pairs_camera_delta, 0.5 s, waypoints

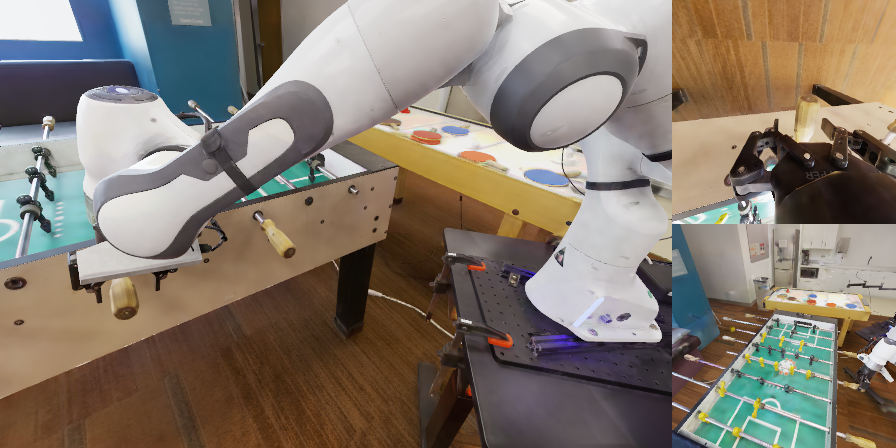R -358 118 523, -34 77 54, -77 10 -63, 78. Camera 484, 6 -83 -55

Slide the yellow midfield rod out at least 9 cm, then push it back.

position x=-6 y=+13 z=-3 rotation rx=-1.4 ry=+0.6 rz=+1.0 grip=-1
